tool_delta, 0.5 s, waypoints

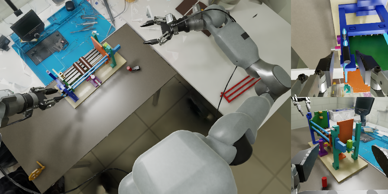R -10 861 508, -97 17 -17, -17 0 99, 80. L -348 890 255, 41 82 41, -70 -1 71, 32. Camera 1074, 0 96 26, 100 0 0

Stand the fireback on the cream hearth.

R500500500500500500501 L501502472499500500501
